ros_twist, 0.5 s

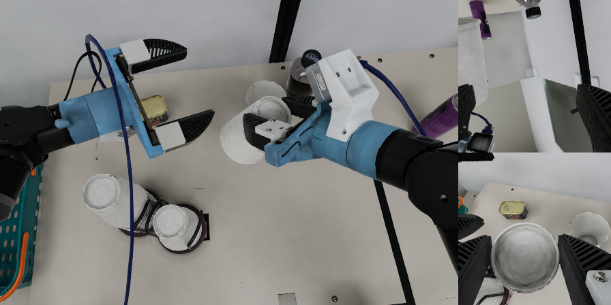R 362 -120 297, 61 51 -60, 42 -86 -31, 62. L 426 -10 295, 36 -90 -24, 93 32 21, 95. Camera 166 -40 720, 32 -3 -95, -11 -99 -1

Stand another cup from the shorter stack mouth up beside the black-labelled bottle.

right_twist: {linear: {x: 0.031, y: -0.048, z: 0.004}, angular: {x: 0.21, y: 0.01, z: -0.28}}
right_gripper: {position: 0.052}
left_twist: {linear: {x: -0.063, y: -0.102, z: -0.023}, angular: {x: -0.01, y: 0.00, z: -0.24}}
left_gripper: {position: 0.095}
